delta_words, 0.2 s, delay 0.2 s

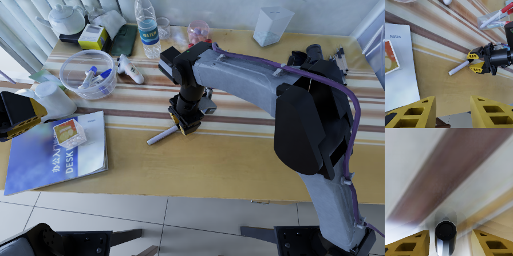R -26 532 265, -19 97 -17, 57 -3 -82, 33. L -297 329 185, 51 69 51, 74 -65 14, 27. Camera 545, 1 90 43, 100 -1 0

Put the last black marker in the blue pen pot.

R left 4 up 2 away 6 tipaway 1 tipleft 1 open 1 L right 0 tipaway 0 close 1
